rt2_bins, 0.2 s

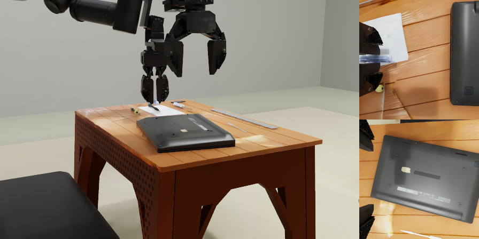R 338 -222 157, 1 0 -100, 100 0 1, 82. L 393 136 49, 0 0 -100, -98 22 0, 14. Camera -176 -1091 284, 46 86 -22, 88 -48 -1

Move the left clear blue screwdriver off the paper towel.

0 128 128 128 128 128 128 0 114 129 128 128 128 128 238
